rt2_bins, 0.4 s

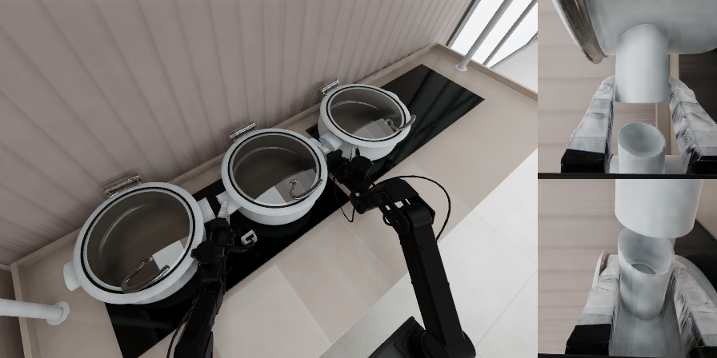R 609 -454 75, 100 2 -7, -7 -1 -100, 40. L 591 -75 76, 78 -63 -3, -2 2 -100, 40. Camera 239 2 768, 45 -30 -84, -55 -83 0

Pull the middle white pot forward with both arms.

0 107 127 127 128 128 124 255 116 128 128 128 129 123 255
